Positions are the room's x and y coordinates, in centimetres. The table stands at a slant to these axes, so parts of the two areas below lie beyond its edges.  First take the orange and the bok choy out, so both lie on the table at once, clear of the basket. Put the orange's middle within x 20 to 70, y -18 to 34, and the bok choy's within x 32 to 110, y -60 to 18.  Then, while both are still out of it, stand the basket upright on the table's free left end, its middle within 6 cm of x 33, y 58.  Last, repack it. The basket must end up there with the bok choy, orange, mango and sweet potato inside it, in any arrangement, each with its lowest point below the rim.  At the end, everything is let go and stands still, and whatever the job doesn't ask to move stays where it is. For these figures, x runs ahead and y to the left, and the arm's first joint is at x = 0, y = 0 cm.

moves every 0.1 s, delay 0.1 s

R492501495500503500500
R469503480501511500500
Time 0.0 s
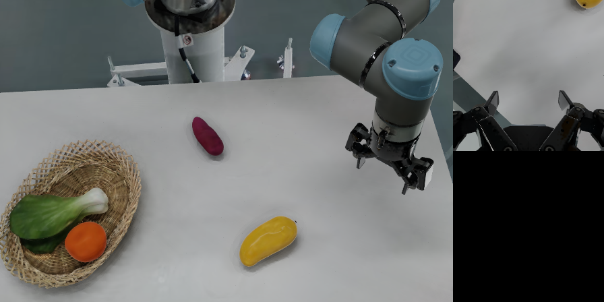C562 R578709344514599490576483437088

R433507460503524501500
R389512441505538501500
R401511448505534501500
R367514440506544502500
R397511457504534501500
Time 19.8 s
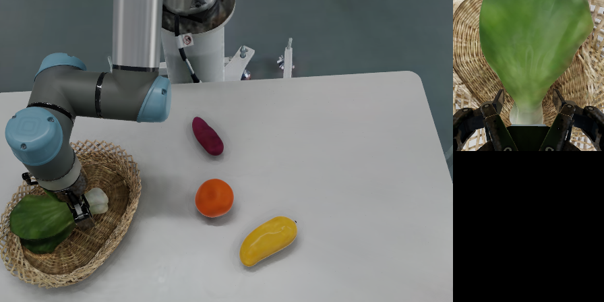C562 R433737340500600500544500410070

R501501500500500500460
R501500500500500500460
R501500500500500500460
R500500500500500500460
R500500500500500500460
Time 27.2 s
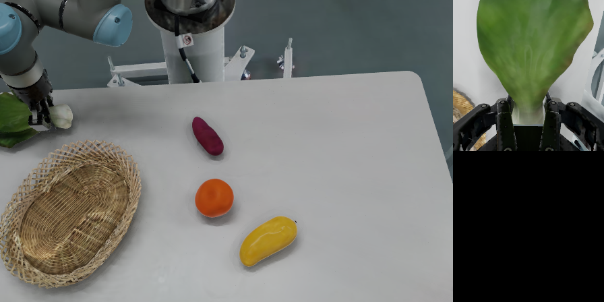C562 R408738392500600500511500401044

R501505501500500500517
R501503500500500500517
R500502500500500500517
R500502500500500500517
hold
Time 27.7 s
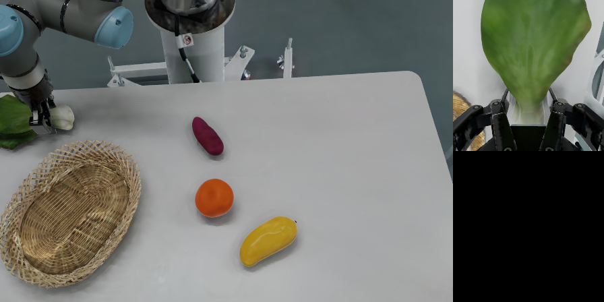C562 R408739392500600500511500401059

hold
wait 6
R500494500
R500487500
R500482500
R500476499
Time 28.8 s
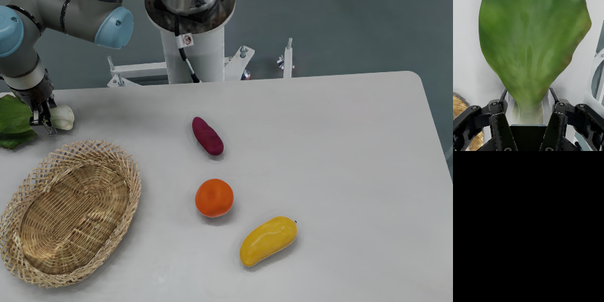C562 R408739393500600500511500401060

R500474499
R500473499
R500473499
R500473499
R500477499
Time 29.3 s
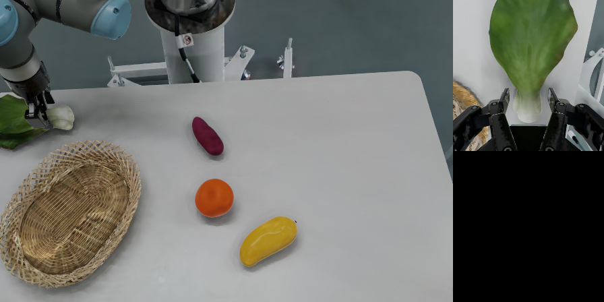C562 R408732393500600500511500401060

R500478499
R500479499
R500481499
R500482499
R500486499
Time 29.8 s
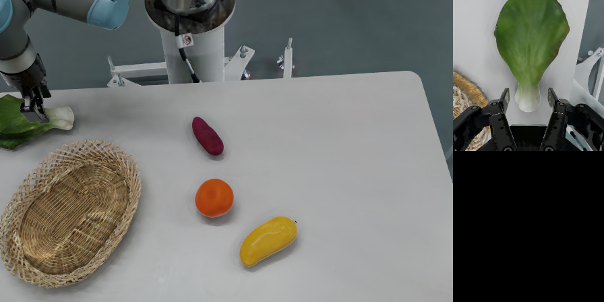C562 R408727393500600500511500401060

R500490499
R500494499
R499496499
R499497499
R500498499
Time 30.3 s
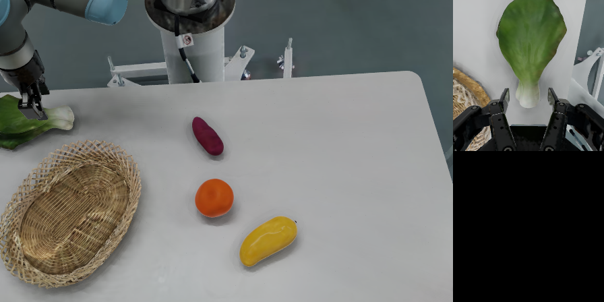C562 R408724392500600500511500401060

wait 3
R502500496498499499500
R507503487494496497500
R514504474487491494500
R522506462480486492500
R529505454474481490500
R534501450470477490500
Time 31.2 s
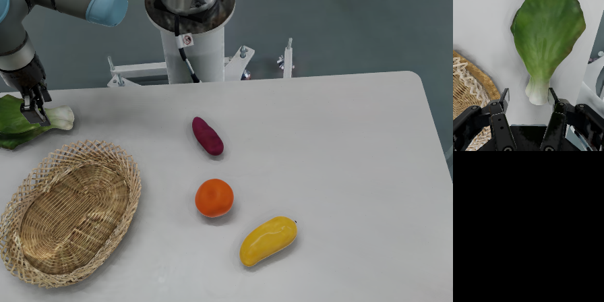C562 R411724387504599491517490402060

R536496451468476492500
R533492458470477494500
R527492469476482496500
R518494480484488497500
R511497489491493498500
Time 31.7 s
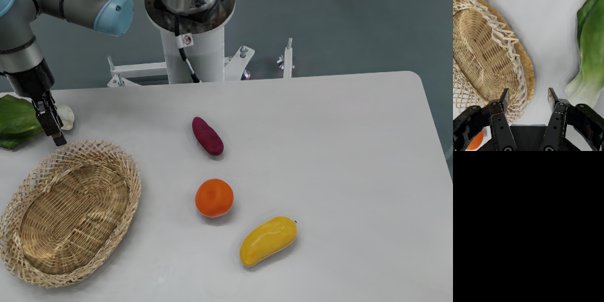C562 R421722373517592464536460416060

R505499495495496499500
R502501498
R501501500
hold
R500502501
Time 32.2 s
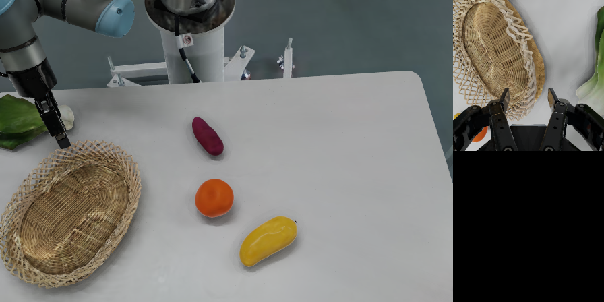C562 R423721371520589459539454420060

R500502501
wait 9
R496504500
R492508500500499500500
R492508500
R493507499
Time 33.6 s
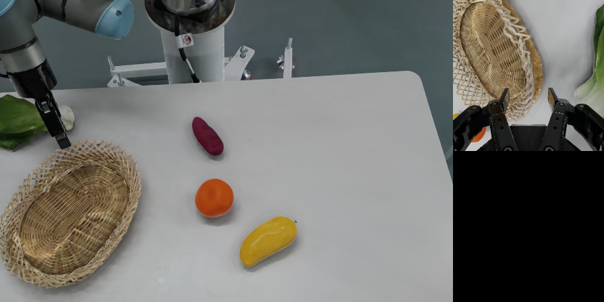C562 R422723371520589459539455420060

R495506499
R498510497
R500514496
R502518494
R503521494
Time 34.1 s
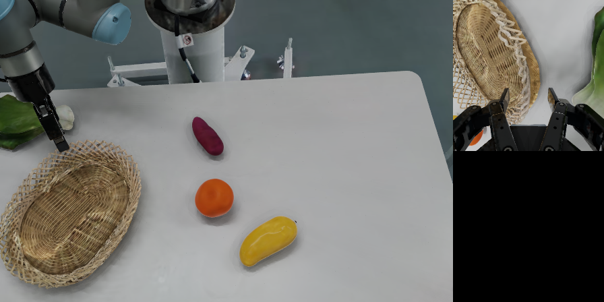C562 R421726371521589459540454421060

R504523493
R503520494
R503516495
R502512496
R502508498500500500460
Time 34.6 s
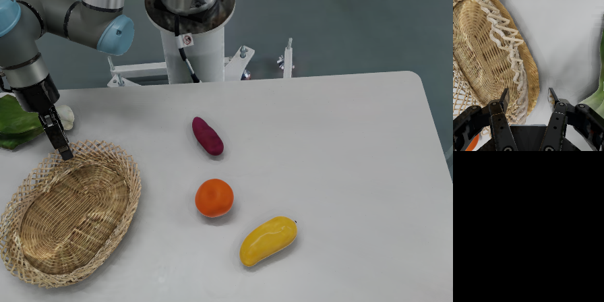C562 R421731369521589459540454421060

R501505498500500500460
R501503499500500500460
hold
R500501500500500500460
R500500500500500500464
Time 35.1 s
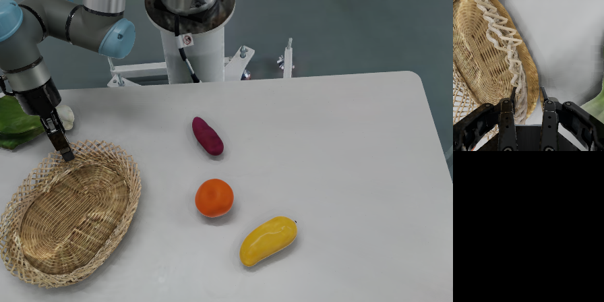C562 R422733369521589459540454421036

R500501500501500500479
R500500500501500500480
R500500500501500500484
R500500500500500500486
R500500500500500500487
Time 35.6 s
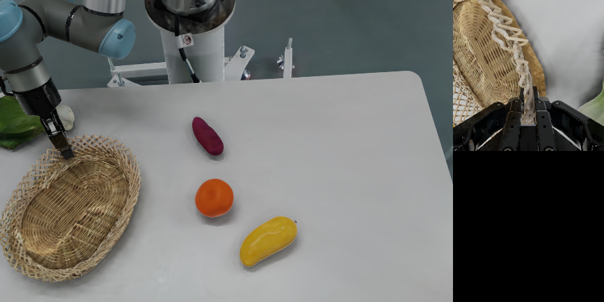C562 R422733369521589459540454421014

R500500500500500500487
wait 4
R500494500
R500488500
R500482500
R500477499
R500474499
R500473499
